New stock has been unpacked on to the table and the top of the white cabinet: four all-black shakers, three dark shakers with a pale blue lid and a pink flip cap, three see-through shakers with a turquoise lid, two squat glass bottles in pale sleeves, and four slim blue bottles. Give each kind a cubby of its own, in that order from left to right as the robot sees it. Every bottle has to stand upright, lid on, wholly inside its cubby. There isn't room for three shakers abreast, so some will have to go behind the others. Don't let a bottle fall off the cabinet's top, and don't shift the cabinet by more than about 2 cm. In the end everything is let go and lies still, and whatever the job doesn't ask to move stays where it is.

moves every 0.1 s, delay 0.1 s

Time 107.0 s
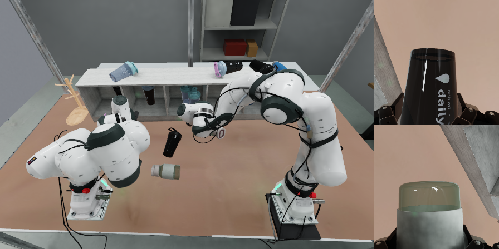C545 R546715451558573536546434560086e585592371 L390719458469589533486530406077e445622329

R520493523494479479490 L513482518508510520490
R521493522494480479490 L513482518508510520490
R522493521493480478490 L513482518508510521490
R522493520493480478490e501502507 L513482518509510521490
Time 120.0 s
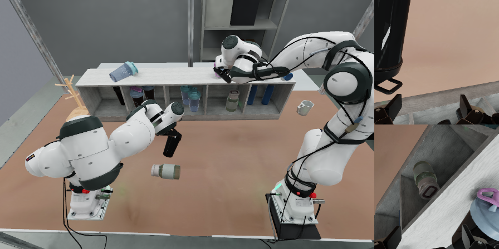C545 R573644498525579556434472570089e630572369 L459709450463581545407467483087e433606323

R494483532491504507500 L539504475477508498500e487462548
R495483536491504507500 L540503476476508497500e489464552
R495484539491504508500 L541501476475508497500
R495487536492504506500 L537498479477508496500
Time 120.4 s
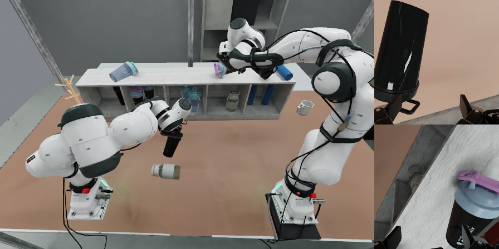C545 R575637507517586548442470575089e626573373 L467713441462588530407463492087e433601330

R496488537494504506500 L536496482478508496500
R495492534494503506500e472518531 L532494484479508496500
R494494531494502506500e476518531 L529494486481507497500
R494496527494502506500 L527493488483507496500
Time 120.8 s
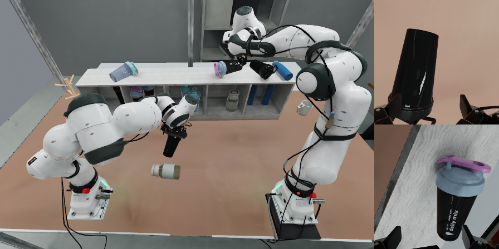C545 R577631518511589544449467580089e619576379 L474716436462591515408461502087e434599339

R491500518495500504500 L523492493488506495500e492485529
R489504514495500504500 L520492494488506495500
R487508511495500505500 L518491494488506495500
R488509510495500506500 L516490495487506495500
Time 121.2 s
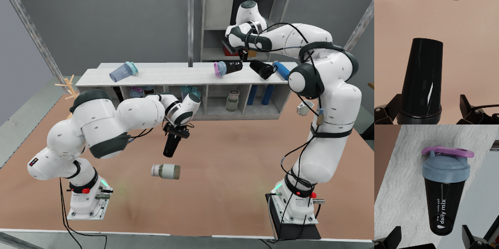C545 R579629524507591542454466582089e617579384 L477717433461592507409460508087e436599344

R490509511495500505500 L516489497488505495500
R490508510495500505500 L516489497488505494500
R489508509495499505500 L517489497489505494500e489485528
R488508509495499505500 L518489496489505494500e488485528
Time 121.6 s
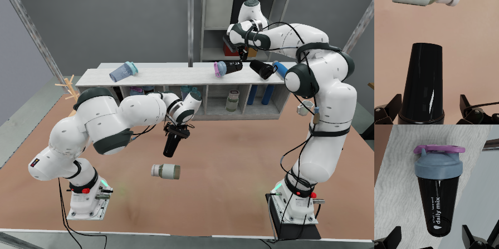C545 R580629527503592540459464584089e616580387 L477718432459591501409459512087e436599349

R488509507496499504500 L517488497490505494500
R488509505496498502500 L514485500493505494500
R487509502496497501500 L512482502495505494500
R486508500496497501500 L511482502496505495500
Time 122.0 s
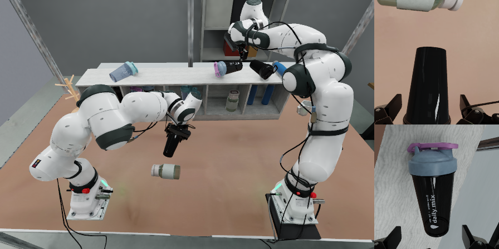C545 R580630529500592539461464585089e616581389 L478720431460592496409461515087e437599353

R486508499496497501500 L511482501496504495500
R487508499497497501500 L511483501496504495500
R487508499497497501500 L509484502497503495500
R490507500497497500500 L506487502498503497500
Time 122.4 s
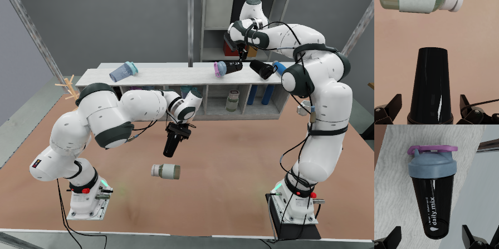C545 R579630529499592538461464585089e615582390 L480718431462592495409464518087e436598354

R494505501 L502492501
R497502502 L501497499
L500502499
L499504499
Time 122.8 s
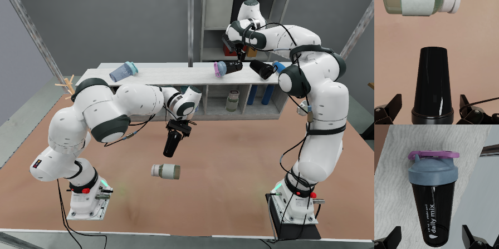C545 R577632530499593536459466585089e614583392 L482714431465593493408467520087e433595356

R501498498 L498505500
R501499498 L498504502
R501500498 L497503503
R501500498 L497503503
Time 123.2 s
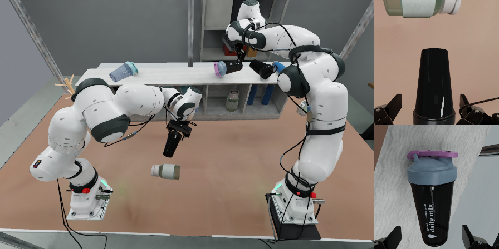C545 R576632530499593536459466585089e613584392 L482715431465593493408467521087e433595356

R501500498 L497503503
R501500498 L498503503
R500500498 L499502503
R500500498 L500501502
R500500498 L501500502
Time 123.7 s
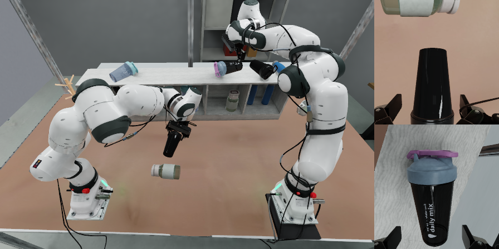C545 R577632530499593536459466585089e613584392 L481716431464593493408466521087e434596356

R500500498 L502499501
R500500498 L503499500
R500500498 L503499500
R500500498 L503500500
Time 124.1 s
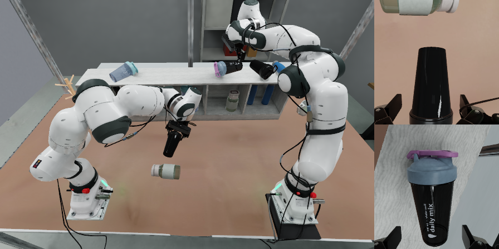C545 R577632530499593536459466585089e614584392 L481716431463593494409465521087e434596356

R500500498 L502500500
R500501498
R500501498
R500501498
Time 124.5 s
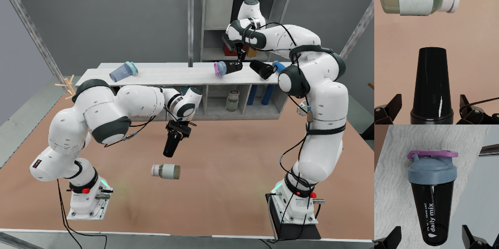C545 R577631530499593536459466585089e614584392 L481715431464593494409465521087e434596355

hold
hold
hold
hold
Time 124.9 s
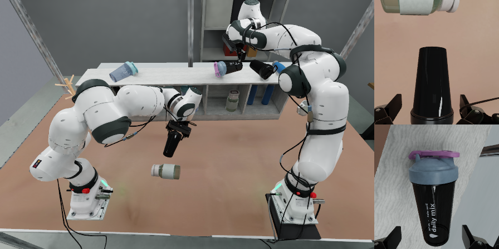C545 R577632529498593536459467585089e614583392 L481715431464593494408465521087e434596355

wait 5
R500514507 L496514499
R500528513 L492528498
R499527513 L491528497
R498532516 L489534496e502503509
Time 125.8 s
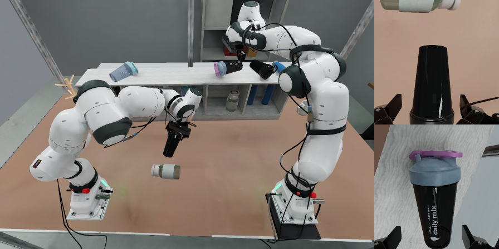C545 R577635529498593536459467585089e614583392 L480718432464593495408465520087e435597355

R498531518 L489533495e501501512
R498530520 L489531495
R499522518 L490520496
R500519517 L492516497
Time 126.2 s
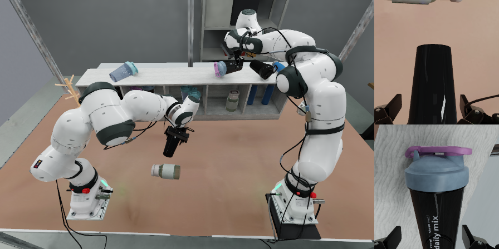C545 R576643532499594535459467585089e612585393 L477728431463593495409465520087e437599356

R499517516 L494514496
R499516515 L495514495e495495512
R499515515 L495514494e495495513
R499514515 L494513495
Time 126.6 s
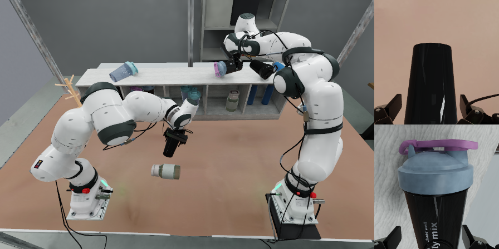C545 R576648533499594535459467585089e611586395 L476732431463593495409465520087e437600358

R499513514 L493509496
R499513514 L493507497
R499514513 L494507496
R500513513 L495506496
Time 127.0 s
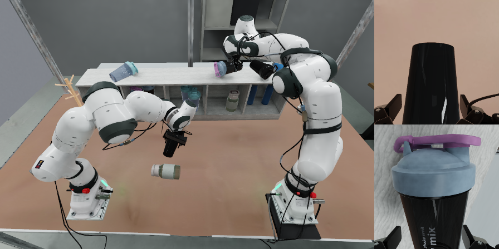C545 R576650535499593536459467585089e611587396 L475736431464593495408465519087e437600359

R500511511 L496504496e493493511
R500508510 L497503497e493493510
R500507509 L497501497
R500506509 L497498498
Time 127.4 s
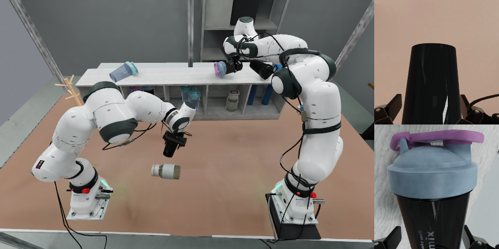C545 R576651536499593536459467585089e610588397 L474738431464593494408465519087e438601360

R500506509 L498496498
R500506509 L499496497
R500505507 L500495496
R500503505 L500494496
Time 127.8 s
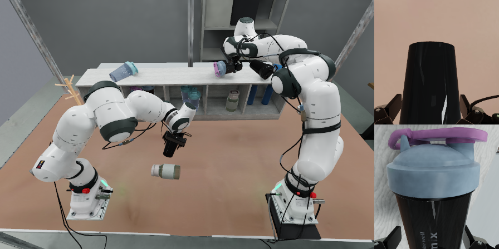C545 R576653537498593536459466585089e610588397 L474738431463593495409465520087e437600361

R500500504 L499495496
R498496502 L498498497
R498494501 L498500497
R499494499 L498502499
